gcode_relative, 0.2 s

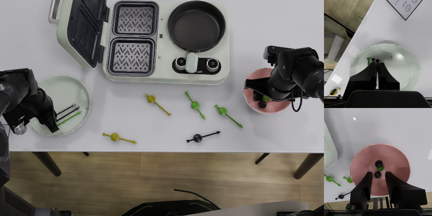R 322 -248 46, 7 1 -100, -16 -99 -2, 31. L 282 334 25, -3 5 -100, 84 55 0, 2. Camera 2 -4 857, 34 4 -94, 0 -100 -4

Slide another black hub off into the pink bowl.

T1 G91 G1 X-0.1 Y0.0 Z0.4 A0.0 B0.0 C0.0 S31.6
T2 G91 G1 X-0.2 Y0.1 Z0.3 A0.0 B0.0 C0.0 S0.0
